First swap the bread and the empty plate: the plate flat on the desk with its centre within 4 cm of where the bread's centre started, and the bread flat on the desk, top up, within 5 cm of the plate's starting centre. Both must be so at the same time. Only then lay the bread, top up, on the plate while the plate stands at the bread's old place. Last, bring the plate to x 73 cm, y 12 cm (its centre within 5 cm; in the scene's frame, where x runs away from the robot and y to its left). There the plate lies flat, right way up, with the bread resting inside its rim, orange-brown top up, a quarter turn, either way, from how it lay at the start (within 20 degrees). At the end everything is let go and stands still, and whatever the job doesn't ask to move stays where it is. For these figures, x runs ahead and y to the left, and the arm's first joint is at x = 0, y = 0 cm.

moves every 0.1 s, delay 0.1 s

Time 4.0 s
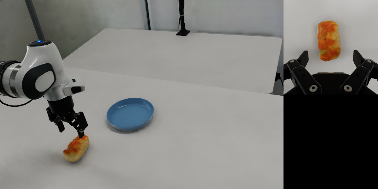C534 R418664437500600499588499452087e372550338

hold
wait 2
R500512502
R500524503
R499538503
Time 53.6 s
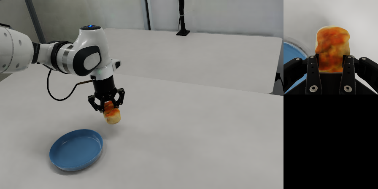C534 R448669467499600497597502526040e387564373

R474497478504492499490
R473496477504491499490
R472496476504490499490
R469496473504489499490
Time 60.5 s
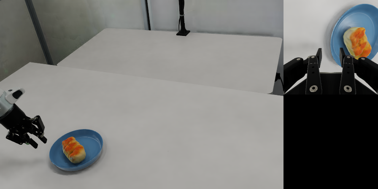C534 R389668435538592503592462509038e363550329

R502511506501502497500
R501508506501502497500
R501506507
R502504507
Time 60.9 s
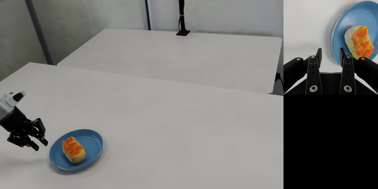C534 R389670435539592502592461507038e363550331

R502503507
R502503507
R501503507
R500502507
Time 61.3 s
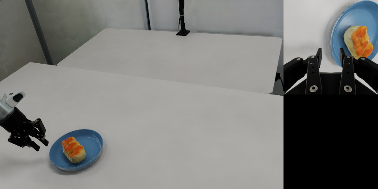C534 R390671435541591502591459506038e363550332

R499501506
R499501504
R499500502
hold
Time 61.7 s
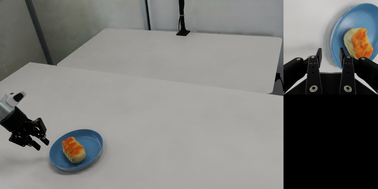C534 R390671437541591502591459506038e364550334

hold
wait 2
R504508499
R508516499
R511525499
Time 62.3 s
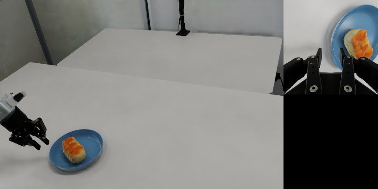C534 R390672437542591503591458506038e364550335

R513531498
R511528497
R509523498
R505514498500500501461
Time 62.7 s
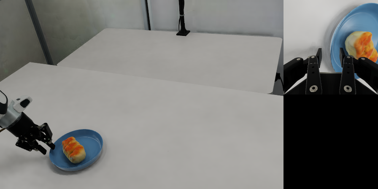C534 R394679437542591503591458506038e366550340

R503508498500500501461
R502503497500500501463
R502502497500500500481
R502501497
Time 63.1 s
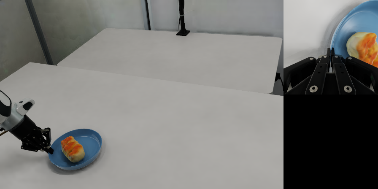C534 R394681438541591503591459507004e367550342

R502501497
R502501497
R502501497
R501501497
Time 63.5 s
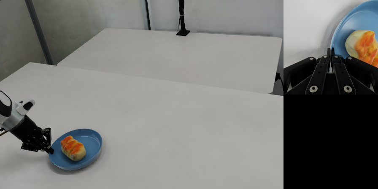C534 R394681438541591503591459507003e367550342

R500501497
R500501497
R500491498
R500480499
R501471503
R501462507
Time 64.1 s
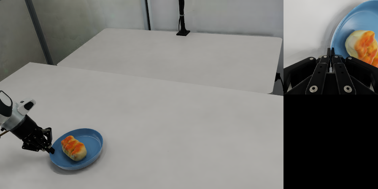C534 R395680438541591503591459506003e367550341

R500467506
R498475504
R497484502
R497489500
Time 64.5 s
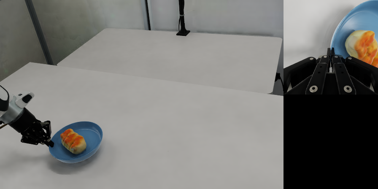C534 R396674439542591505591458505003e366550337

R497491500
R497491500
R497491502
R498493502
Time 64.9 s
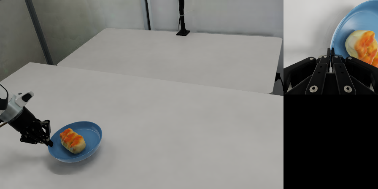C534 R396672439541591503591459506003e365550337

R499496501
hold
hold
hold
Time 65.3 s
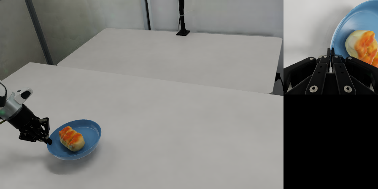C534 R395671439541591503591459507003e365550336

hold
R505501509500497500496
R509501519500494500496
R516501532501491501496
R521503543501488501496
R525506549501487500496
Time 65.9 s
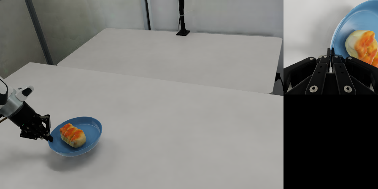C534 R397670443541591504591459512003e366550338

R526509553501486500496
R526510555501485500496
R525510556501485500496
R526509556502485500496
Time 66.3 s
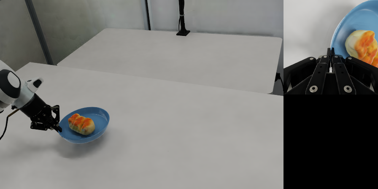C534 R403669455539592509589460523003e370551346

R526508557502485500496
R526508556502485499496
R526508556502485499496
R525509557502485499496
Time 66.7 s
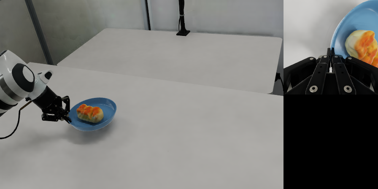C534 R409669468537592514585460535003e374554356

R525509556502485500496
R519509543502489500496
R517515538503490500496
R513519533503491500496
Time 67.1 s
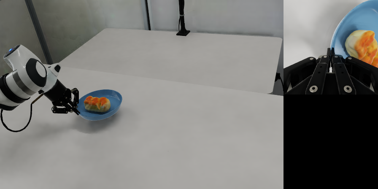C534 R415670480536592518580460546003e379557364

R512521531503492500496
R512521528503493500496
R511517524503494500496
R509517519503496499496
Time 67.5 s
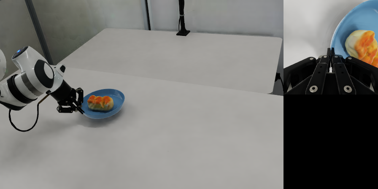C534 R417675486533592520577461551003e381560369

R507515515503497499496
R505515513503497499496
R504515511503498499496
R504515511504498499496
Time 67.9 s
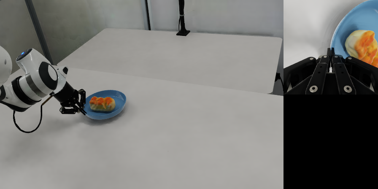C534 R418677487533592520576461552003e383562372

R504516511504499500496
R503514510504499500496
R503511510504499500531
R503508510504500499531
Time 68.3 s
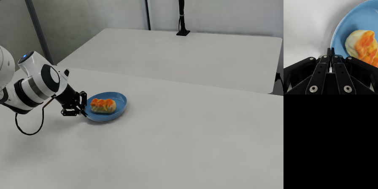C534 R418680488533592520575461553003e383563373

R503506510504500499531
R502507509504500500517
R501508508504500500500
R501508506
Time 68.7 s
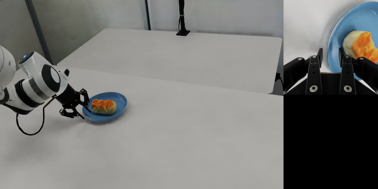C534 R419680489534592521575460553035e384563374

R501506504
R501503502
hold
R500498501
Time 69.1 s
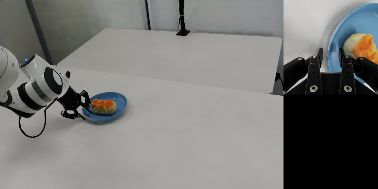C534 R419682490533591523575459552035e384564375

R500498500
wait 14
R496490496
R492480494
R485461488499500500514
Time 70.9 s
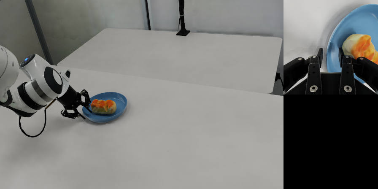C534 R419681491534591524575459552035e384563374

R479446481498500500514
R475436475498500501539
R473431471497500501526
R477442472497500501537
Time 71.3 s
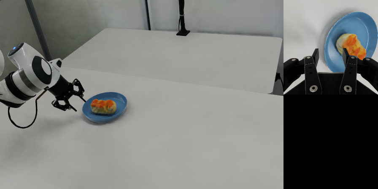C534 R414666490534590526575457551057e380559367

R480455474497500501523
R487476480497500502511
R491492485497499502500
R494502489496499502500
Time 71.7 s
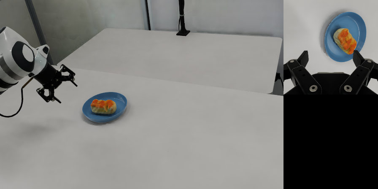C534 R409651485536590526574456550087e375554357

R495505492496499503500
R495504493497499503500
R496503494497499503500
R497502496
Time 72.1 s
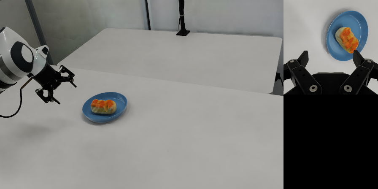C534 R409652483534591524575458551087e374554356

R498500497
R499499498
hold
hold
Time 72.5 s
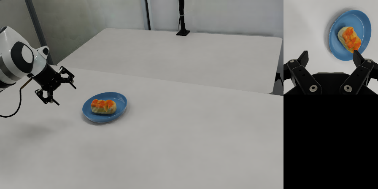C534 R408652483533591523575460552087e374554356

hold
hold
hold
hold
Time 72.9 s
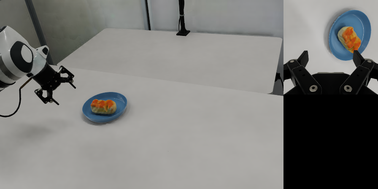C534 R408652482533591523575460552087e374553356

hold
hold
hold
hold
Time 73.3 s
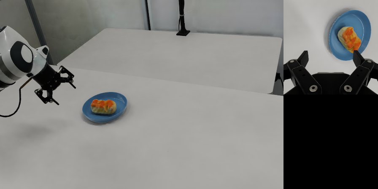C534 R408652482533591523575460552087e374553356

hold
hold
hold
hold
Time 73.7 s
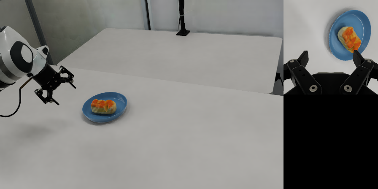C534 R408652482533591523575460552087e374553356

hold
hold
hold
hold
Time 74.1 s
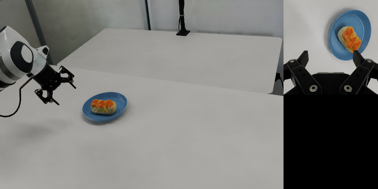C534 R408652482533591523575460552087e374553356

done
